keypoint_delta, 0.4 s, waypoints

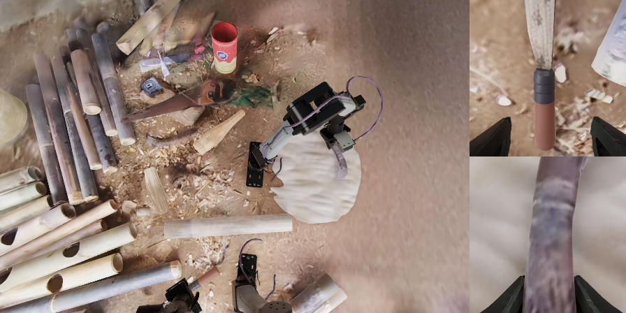R 429 902 300, 23 87 -44, -91 3 -41, 33. L -162 834 -254, -4 100 0, -54 -2 84, 57. Camera 940, 0 96 26, 100 0 0

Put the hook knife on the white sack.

R496508493507497493479491482 L501514498513501497508498505
